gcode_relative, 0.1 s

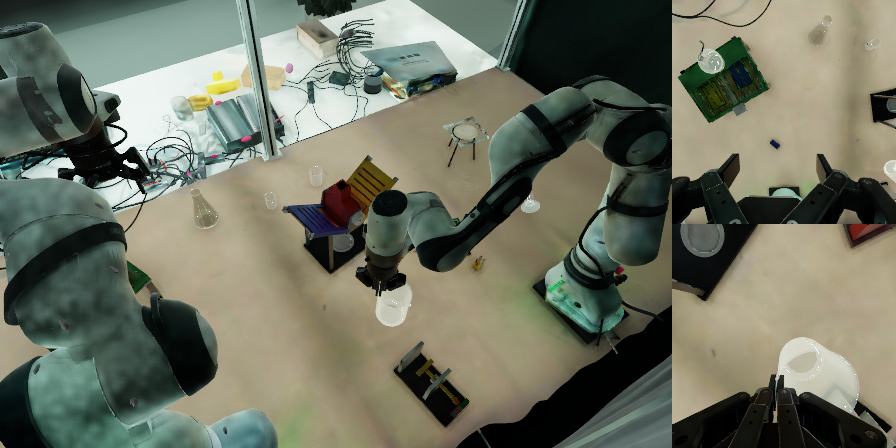R 216 26 155, -2 -1 -100, -66 -75 2, 4. L 514 494 498, -6 0 -100, -4 -100 0, 88. Camera -189 381 1154, 52 -29 -80, -49 -87 0

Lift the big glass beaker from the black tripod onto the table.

T1 G91 G1 X-4.6 Y7.1 Z-4.7 A0.1 B-0.2 C-0.7 S0.0
